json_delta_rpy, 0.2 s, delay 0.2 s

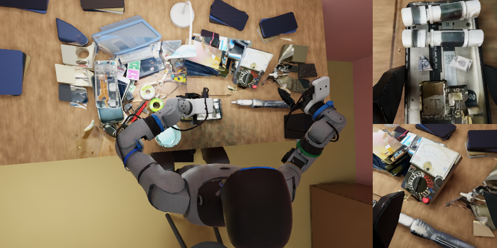R 290 -276 181, 73 32 -60, 37 -93 -5, 82. L 228 -21 13, 1 -68 -73, -100 -3 2, 77. Camera 149 199 858, 3 -19 -98, -2 -98 19

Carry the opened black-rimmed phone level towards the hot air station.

{"left": {"position": {"x": -0.3, "y": -0.9, "z": 0.4}, "grip": 0.74}}
